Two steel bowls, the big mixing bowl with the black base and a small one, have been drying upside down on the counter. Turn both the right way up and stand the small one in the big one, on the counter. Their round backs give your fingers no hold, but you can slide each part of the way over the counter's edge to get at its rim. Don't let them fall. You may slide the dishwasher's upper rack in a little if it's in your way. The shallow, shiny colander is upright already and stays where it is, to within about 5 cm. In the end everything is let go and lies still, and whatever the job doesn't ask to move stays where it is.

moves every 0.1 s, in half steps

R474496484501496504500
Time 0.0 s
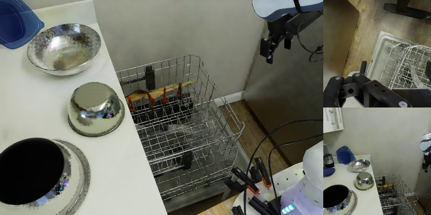C552 R599664430525596490423513437088e610556328

R449494467503492509500
R449494467503494509500
R436488457504492511500
R431486450506492513500
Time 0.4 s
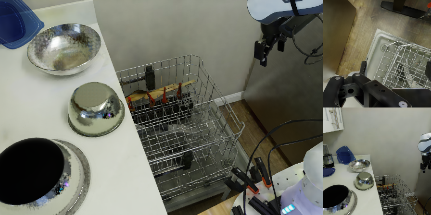C552 R592664426523597491426511434088e610556326

R442486456506494513500
R437486451508492513500
R431486448510492516500
R442490458508494513500
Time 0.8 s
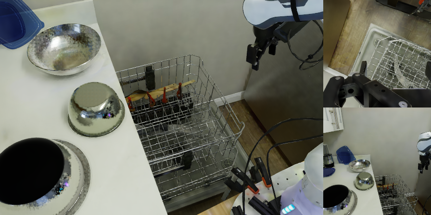C552 R583662420519598493429509430088e612556320

R437490453508494513500
R429488450508494515500
R442490460508496513500
R436490455508494513500
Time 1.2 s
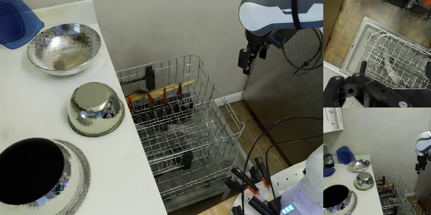C552 R574661415514599496432507427088e615557315

R431488452508494515500
R442492460508496513500
R436490455508496513500
R431488452508494515500
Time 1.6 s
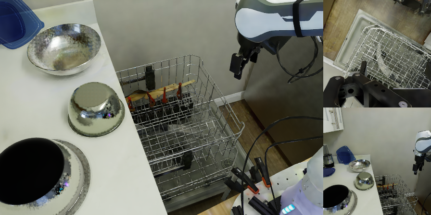C552 R565660409509600498435505424088e617558311

R442490460506496513500
R436490455508496513500
R431488452508494515500
R442492460506496513500
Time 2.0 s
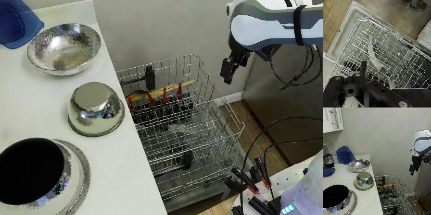C552 R555659403504600500438503422088e619558309

R438490455506494515500
R431488452508494515500
R444490460506496513500
R438490457506496513500
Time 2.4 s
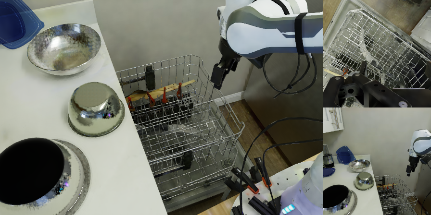C552 R547657397499600502441501419088e621559307

R431488452508494515500
R443490462506496513500
R438490455506496515500
R433488453506494515500
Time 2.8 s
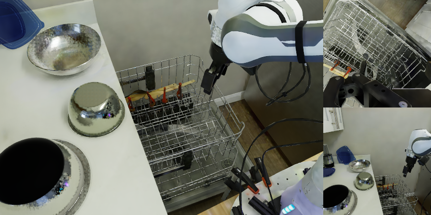C552 R538656392494600504445500416088e623560306

R444490460506496513500
R438490457506496513500
R433490453506494515500
R444492460504496513500
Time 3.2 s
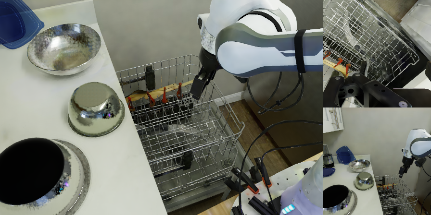C552 R528655386488599506449499414088e624560305

R440490458504496515500
R432488454506494515500
R443490462504496513500
R438490457504496513500
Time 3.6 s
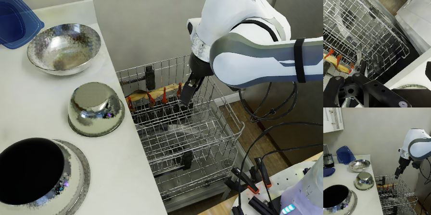C552 R520654380483598507453498412088e624560306

R431490454504494515500
R441492462502496512500
R436492459502494512500
R426492455504494515500
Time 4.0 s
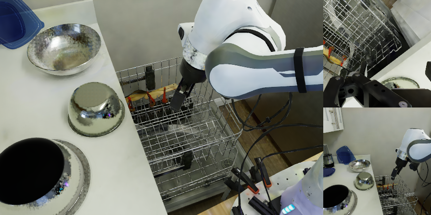C552 R512652374477597509457498410088e624560306

R437494463502496512500
R430492458502496512500
R422490457502494512500
R433490465500496512500
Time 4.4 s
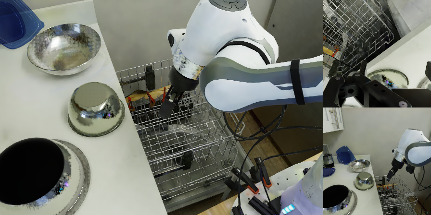C552 R503652368472595510461498408088e623559307

R426488459500494512500
R418488456500492514500
R429488464500494512500
R424488459500494512500
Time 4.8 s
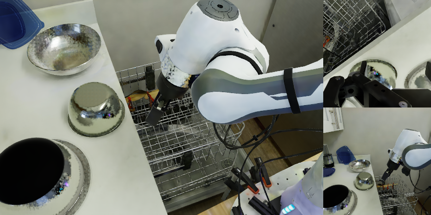C552 R495650363467594510465498406088e621559309

R418488456500494512500
R429490462500496512500
R424490457500494512500
R418488454500492514500
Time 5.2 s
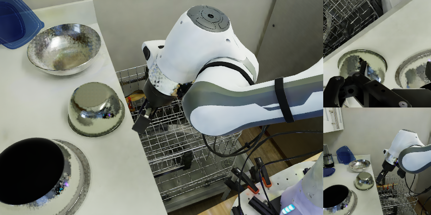C552 R486649357462592511469498405088e617558311

R429488462498494512500
R424488457498494512500
R416486454500494512500
R429488462500494510500
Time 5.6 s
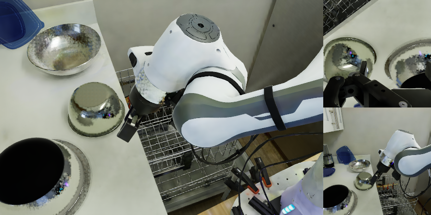C552 R477648351456589510473498404088e613557313

R424490457500494512500
R418488458502492512500
R431490466500494510500
R425490461502492511500
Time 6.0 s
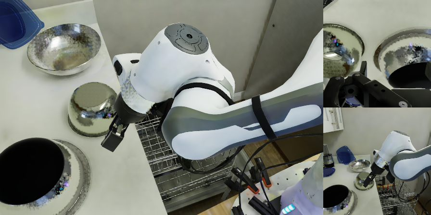C552 R468647345452587509478497403088e608557315

R418488458502492512500
R431488466502494511500
R423490461502494511500
R417488460504492513500
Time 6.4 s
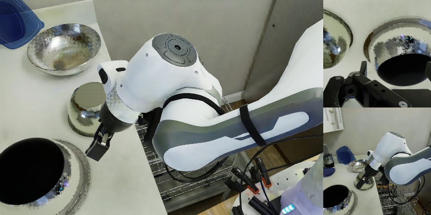C552 R459646339447584508482498402088e603557317

R430488470502494511500
R428490470502494511500
R429488474502494511500
R429488474502494511500
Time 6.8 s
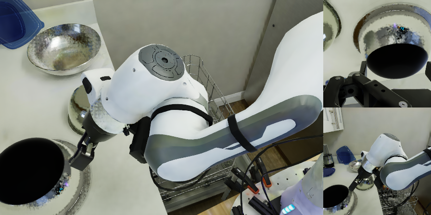C552 R450645333443582507486500401088e597557320

R444490481501496508500
R450490484499498508500
R456490487499498508500
R458490487501498506500
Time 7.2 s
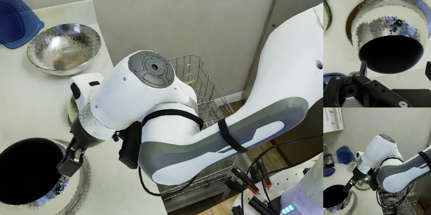C552 R445644330441580506489500401088e593558322

R461490490501498506500
R463490490501498506500
R467490493499498506500
R467490493499498506500
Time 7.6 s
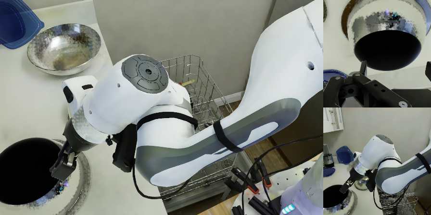C552 R442644328439579506490500400088e590558324

R469490493499498506500
R473492493
R478492496
R482492499
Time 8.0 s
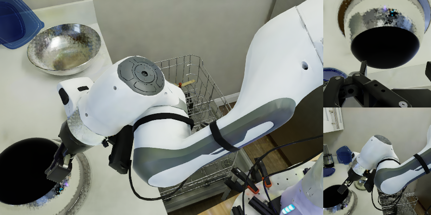C552 R440644327438579505491500400088e589558325

R484492501
R486492502
R488492502
R489494502
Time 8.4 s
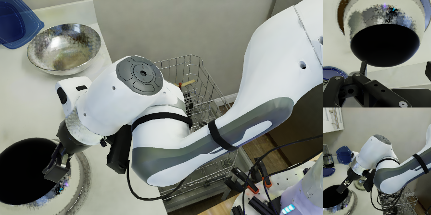C552 R439643327438578505491500400088e588559326

R494496501
R496498501
hold
hold
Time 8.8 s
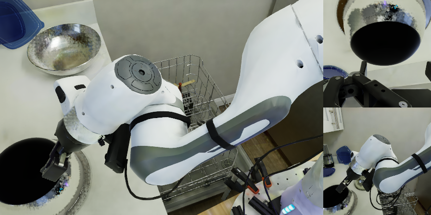C552 R438642327437578505491500400088e587559327

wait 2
R475506504
R448512508
R425518512
R409526513
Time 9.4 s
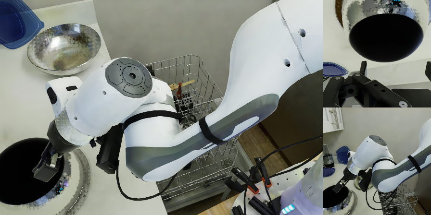C552 R432643328436576506491501400088e582561330

R402530518498502498500
R400532518499504496500
R398532514499504494500
R399530510499502494500
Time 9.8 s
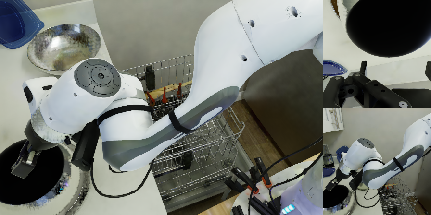C552 R418646331435576506490499400088e570567338

R399528508501502494500
R399528510501502494500
R399528510503502494500
R399530510503502494500
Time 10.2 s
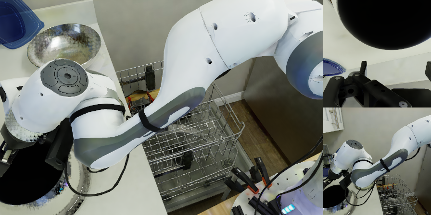C552 R405649333436577505489498401088e559575342

R401536510503502494500
R401544508505502495500
R414558506505500497500
R423572502505498497500
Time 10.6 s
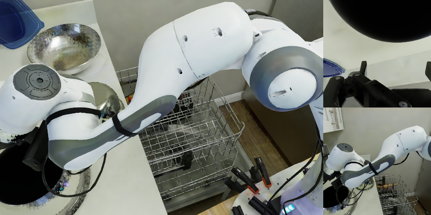C552 R393654335436577506487497401088e549586344

R447586499507498495500
R464592496507498495500
R506570489507498497500
R539542484506498499500
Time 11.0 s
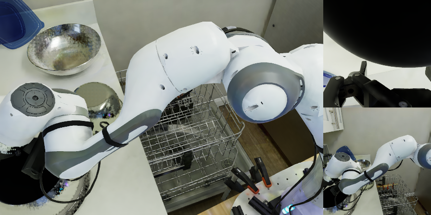C552 R389667335437577506488497401088e543593344

R570516481
R596504483507500497500
R616498487507500495500
R629498491507500493500
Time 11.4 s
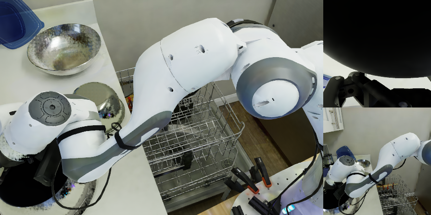C552 R396668332435576505489497401088e547588343

R637500492505498493500
R641500495505498495500
R639500490505488495500
R636502484507480495500
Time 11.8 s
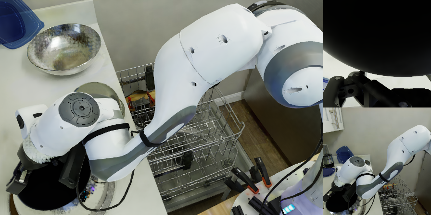C552 R410668329435576502493497400088e556578343

R635502480507470495500
R634502475507464495500
R633504477507462495500
R631506481507460495500
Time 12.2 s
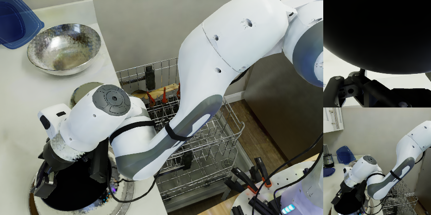C552 R424667325436576491510497401088e566572347

R630508487507460495500
R629512491507460497500
R600516498509472497500
R591522503507478497500
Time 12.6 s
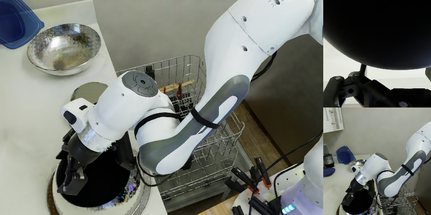C552 R438665324438576482526498404088e577568355

R581526501505482497500
R579524501505486497500
R561526502503490496500
R554526503503492494500
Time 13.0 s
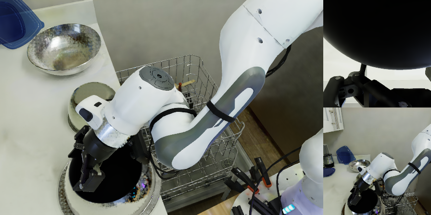C552 R446664325438576479531499405088e583567358

R550526502503494494500
R548526504503496494500
R546528505503496494500
R544528505505496495500
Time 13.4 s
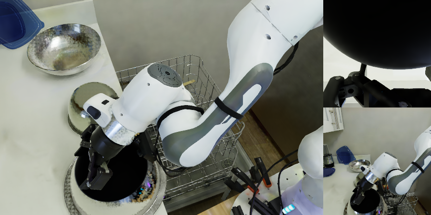C552 R449664326438576478532499405088e587567360

R542530505505496495500
R542530505505496495500
R540530504505496495500
R534530502505496495500
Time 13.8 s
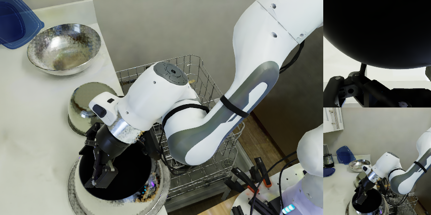C552 R452664327438576478532499405088e589566360

R528530501505496495500
R525530498505496495500
R525530498505496495500
R525530498505496495500
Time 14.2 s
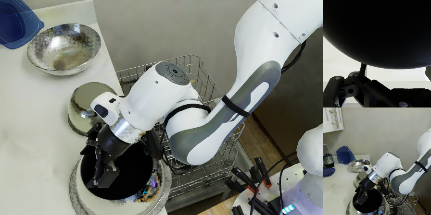C552 R453664327439576478533499406088e590566360

R522530500503498494500
R518528501503500494500
R515524505503500494500
R513522504503500494500
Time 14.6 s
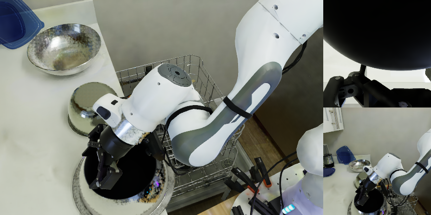C552 R454665326439576477534500406088e590566360

R513522504503502494500
R512522504503502494500
R512522504503502492500
R512522504503502492500
R512522504503502492500
R512522504503502492500
R512520504503502492500
R512520504503502492500
R512520504503502492500
R512520504503502492500
R517518507503502492500
R523518508503502492500
R527516510503502494500
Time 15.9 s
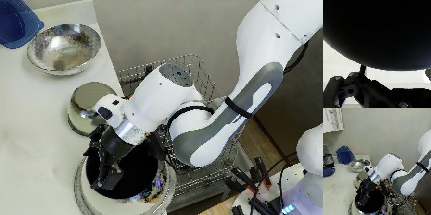C552 R455665326439576478534500406088e591566360

R527514510501502494500
R527510510501502494500
R525508510501502494500
R519506509
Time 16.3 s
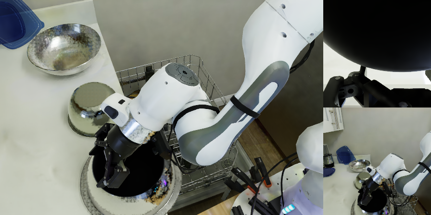C552 R458666328439576478534500406088e593565360

R511506506
R506504503
R502504502
R502504502
R502504502
R502504502
R502504502
R502504502
R502504502
R502504502
R502504502
R502504502
R500476500497500495500
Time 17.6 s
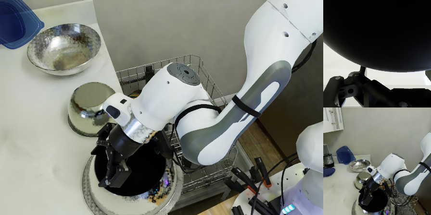C552 R459666328440577478534500406088e595565361

R496448499492502497500
R498420502484502497500
R491392505475504504500
R502384514463506506500
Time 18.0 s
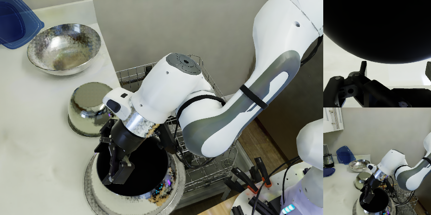C552 R462662328443578476533495406088e601567365

R516386525454508509500
R537404534446508509500
R554422539442506511500
R565436537439504512500
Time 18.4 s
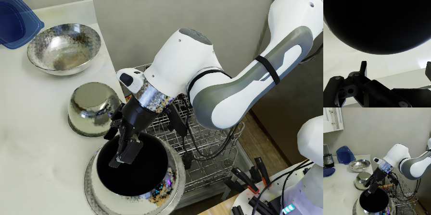C552 R469654334442573464528476407088e615576378

R569440534439502512500
R571442534439502514500
R569446538439504514500
R568450542439504514500
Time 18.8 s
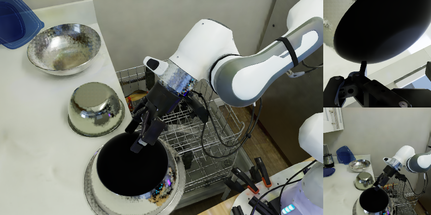C552 R481652340440561448525453415088e633593389

R568452544439504514500
R568456546439504514500
R567460547439506516500
R567468551439506516500
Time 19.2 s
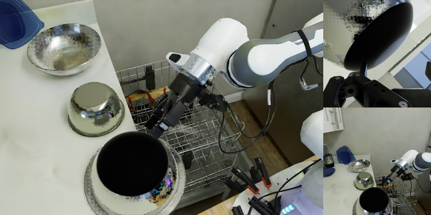C552 R493651346438545436523432430088e651612391

R566474553439508516500
R564484555439508514500
R562492555441508515500e579612452
R558506554443508513500e565590452
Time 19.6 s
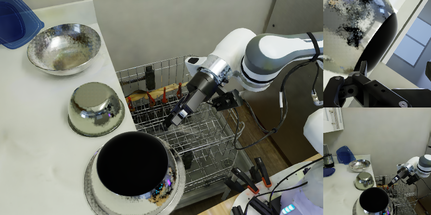C552 R505652353434523428523415452088e665629385

R554520555445508511500
R546536554448508510500
R542546555450508510500e527546470
R535554556450508510500e515534482
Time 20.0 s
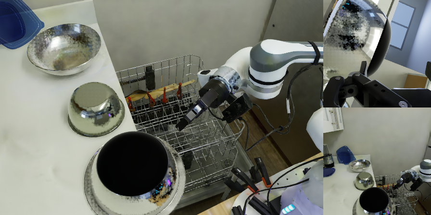C552 R513658358431502428524406475088e672637377

R531562558452508506500
R526576553455506505500
R521584546455506503500
R507580534457506505500e475528528
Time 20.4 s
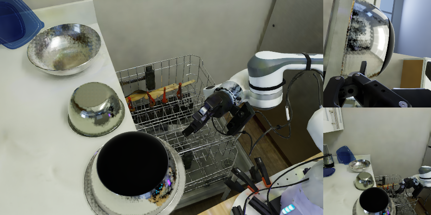C552 R518668363429485432524403496088e674641375

R492570521461506506500e465526539
R482564511467502505500
R481550507479498503500
R479542507484498501500e455500549
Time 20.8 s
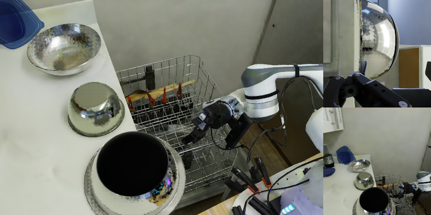C552 R518675363427473437526404511088e671644378

R481536507486500502500e456496547
R481538505488500502500
R486542502490498500500
R489540502490498498500e459484542
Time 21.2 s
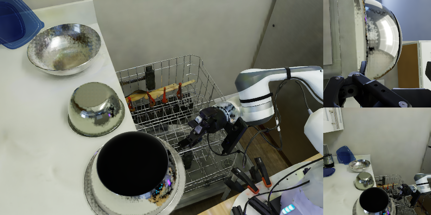C552 R515678362427468439527405517088e668644382

R491536505490498498500e459482540
R491538503492498499500
R492538501494496499500
R494532501e464482535
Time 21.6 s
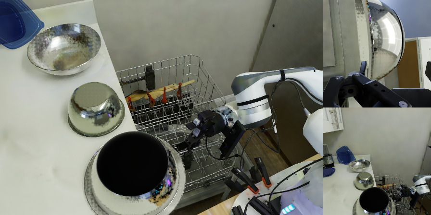C552 R514680362427465441528406521088e665644385

R495528503e469482529
R497524504
R499524504
R501522504
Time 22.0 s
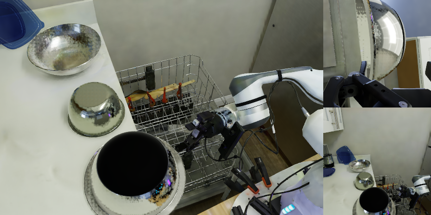C552 R514681362427464442528407522088e663643386

R501520504
R499518504
R498514502
R498508500
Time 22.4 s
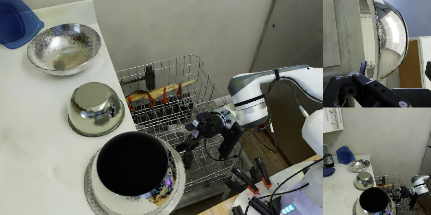C552 R514683363428465440527406522088e662642388

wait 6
R502496500
R502496500
R502496500
hold
hold
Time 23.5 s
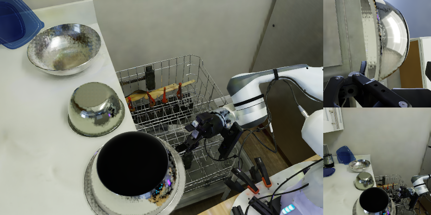C552 R514684363428465440527406522088e661642389

hold
hold
hold
hold
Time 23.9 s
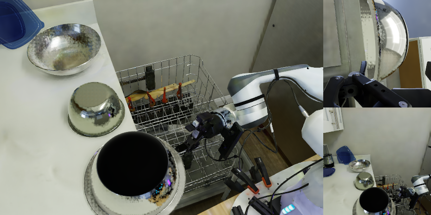C552 R514683362428465440527406522088e661642388

hold
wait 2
R478494484
R459488467
R441482454500502498493e461504530
